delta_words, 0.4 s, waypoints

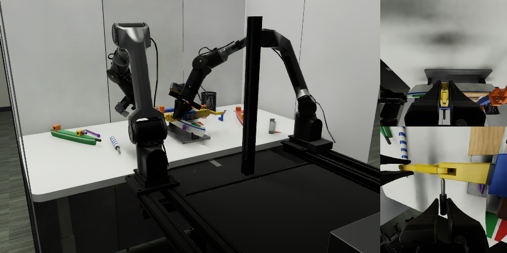R -51 341 1235, -44 87 -23, 75 50 43, 10. L -153 347 1241, 47 84 26, -49 0 87, 9. Camera 453, 0 29 96, 100 1 0

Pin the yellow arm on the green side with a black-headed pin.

R right 1 down 3 away 1 tipaway 0 close 10 L left 1 tipaway 0 close 9
